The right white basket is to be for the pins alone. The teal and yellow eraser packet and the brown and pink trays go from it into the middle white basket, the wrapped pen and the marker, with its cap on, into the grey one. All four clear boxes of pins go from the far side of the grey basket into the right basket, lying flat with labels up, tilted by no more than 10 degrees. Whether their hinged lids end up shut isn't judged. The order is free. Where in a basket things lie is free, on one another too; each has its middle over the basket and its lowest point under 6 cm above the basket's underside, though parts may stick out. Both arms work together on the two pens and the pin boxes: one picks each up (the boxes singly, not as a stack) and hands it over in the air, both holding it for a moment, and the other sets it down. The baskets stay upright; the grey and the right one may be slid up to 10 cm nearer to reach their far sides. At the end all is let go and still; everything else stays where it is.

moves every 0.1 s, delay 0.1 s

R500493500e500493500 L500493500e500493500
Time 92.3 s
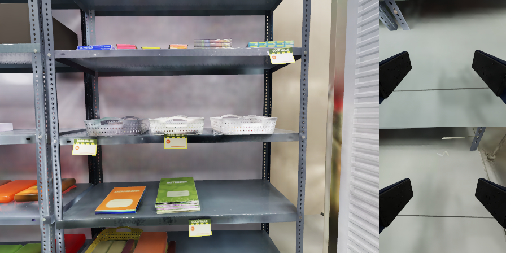C504 R591695375495566575600504504086e600644245 L402694373498566575600504500086e399644243 E500504

R500487500e500486501 L502487499e501486499
R500483500e500484501 L502482499e501484499
R500484500e500484500 L501484499e501484499
R500483500e500483500 L502484499e501483499
R500483500e500482500 L502483499e501482500
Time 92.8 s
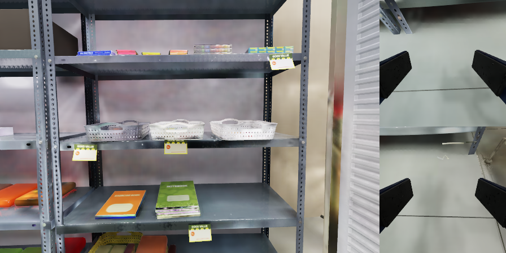C504 R589695374495566575600504503086e598644244 L400693373498566575600504500086e397644242 E500504

R500483499e500482500 L502483499e501482499
R500483499e500482500 L502483499e501482500
R500484500e499483500 L502483499e501483499
R501483500e499483501 L501483499e501483500
R500483500e500482500 L501484499e501482500
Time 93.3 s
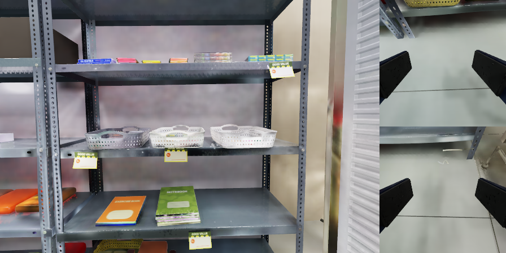C505 R590697373495566575600504503086e598646243 L400695372498566575600504499086e397646242 E500504

R500483500e500482501 L502483499e501482500
R500483500e500482500 L502483499e501482500
R500483500e500483500 L502483500e501483500
R500483500e500483500 L502483499e501483500
R500483500e500482500 L502484499e501482499
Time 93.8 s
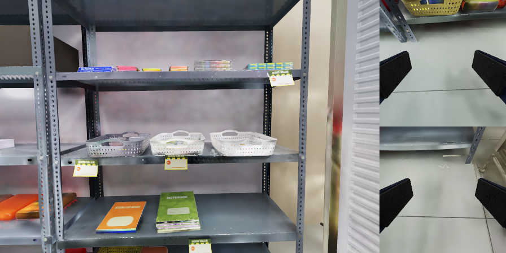C504 R590693374495566575600504503086e598643244 L400692373498566575600504499086e397643243 E500504

R500483500e500482500 L502483499e501482499
R500483499e500482500 L502483499e501483499
R501483500e500483500 L502484499e501483499
R501483500e500482500 L501483499e500482499
R500483500e500482500 L501483499e500482499
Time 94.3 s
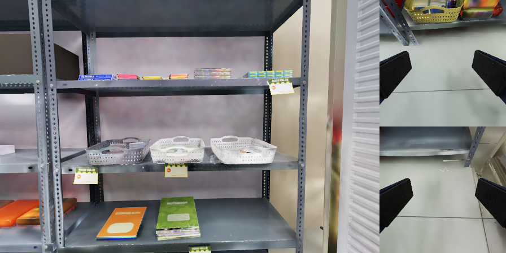C504 R593698373495566575600504503086e600648243 L403697373498566575600504499086e399648242 E500504

R500483500e500482500 L502483499e501483499
R500483500e500483500 L502483499e501483499
R500483500e500482500 L502483499e501483499
R500483500e500482500 L502484499e501482499
R500483500e500482500 L502484499e501482499
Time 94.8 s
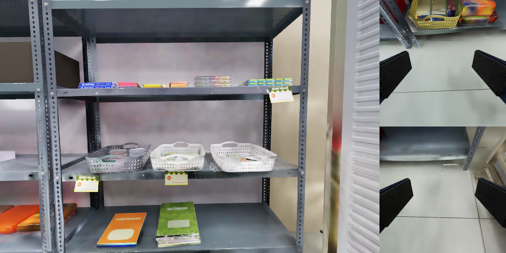C503 R590692371497566575600504501086e595642241 L400691375499566575600504497086e394642245 E500504

R500483500e500483500 L502483499e501483500
R500482500e500483500 L502483499e501483500
R500483499e500482500 L502483499e501482500
R500483500e499482500 L502483499e501482500
R500482500e500482500 L502483499e501482500
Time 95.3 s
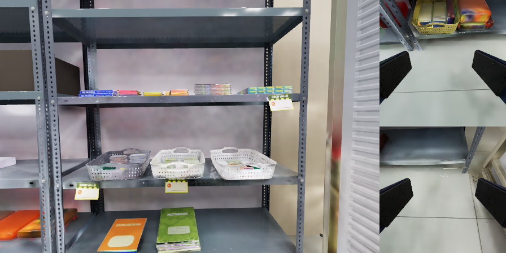C504 R591695372496566575600504503086e599644242 L402693372498566575600504499086e398644242 E500504

R500482500e500483500 L501483500e501483500
R500483500e500483500 L501483500e500483500
R500483500e500482500 L500483500e500482500
R500483500e500482500 L500482500e500482500
R500483500e500482500 L500482500e500482500
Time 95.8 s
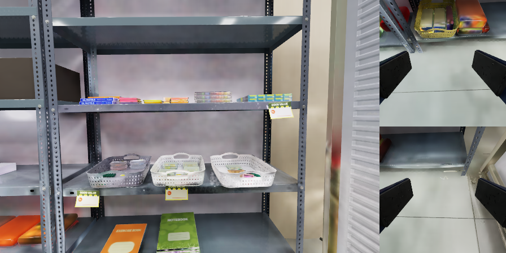C505 R588700370496566575600504502086e594650240 L398699372499566575600504498086e393650242 E500504

R500483500e500482500 L500483500e501482500
R500482500e500483500 L500482500e500483500
R500482500e500483500 L501482499e500483500
R500483500e500482500 L500483499e500482499
R500483500e500482500 L500483500e500482500
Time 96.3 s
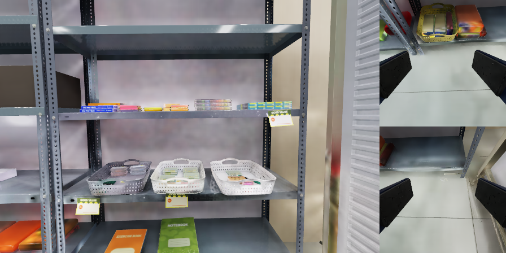C503 R591693374495566575600504503086e599642244 L401691373498566575600504500086e398642243 E500504

R500482500e500482500 L500483500e500482500
R500482500e500483500 L500483500e501483500
R500483500e500483500 L501482500e501483500
R500483500e500482500 L501482500e500482500
R500482500e500482500 L500483500e500482500
